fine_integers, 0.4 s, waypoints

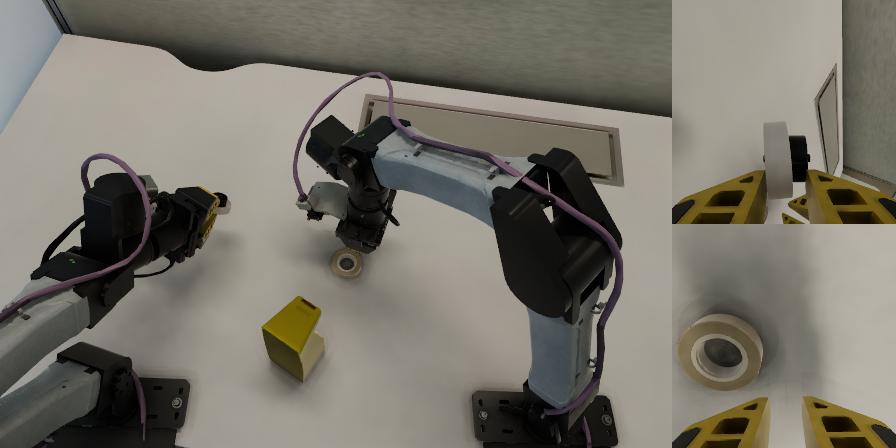R 265 -44 47, 1 1 -100, 95 -30 1, 16. L 271 193 113, 72 -44 -54, 46 -28 84, 20. Camera -113 -14 792, 47 2 -88, 4 -100 0
26483,-4444,4656,25328,18532,240,1621,27112,19333,11270,19136,10766,5816,1975

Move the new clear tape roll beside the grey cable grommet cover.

23802,-2343,4256,25414,18484,198,6800,27120,19357,11250,19253,10627,5805,1598
